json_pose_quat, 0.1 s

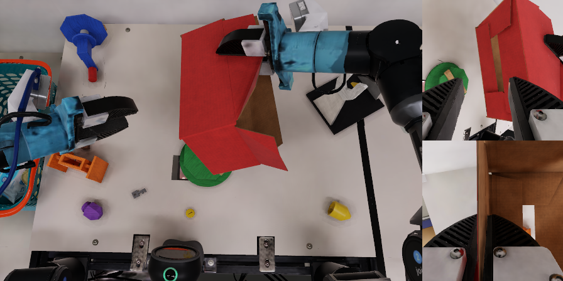R 394 -48 257, 28 87 -42, -23 -36 -90, 3. L 287 123 228, 46 -75 -48, 13 -48 87, 46. Camera 110 -32 700, 27 1 -96, 1 -100 -1
{"right": {"position": [0.394, -0.048, 0.257], "rotation": [0.537, -0.824, 0.174, -0.054], "gripper": 0.003}, "left": {"position": [0.287, 0.123, 0.228], "rotation": [0.479, 0.843, 0.175, 0.174], "gripper": 0.046}}

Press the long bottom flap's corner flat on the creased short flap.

{"right": {"position": [0.372, -0.036, 0.251], "rotation": [0.482, -0.867, 0.093, -0.091], "gripper": 0.000}, "left": {"position": [0.272, 0.134, 0.198], "rotation": [0.431, 0.865, 0.103, 0.235], "gripper": 0.050}}
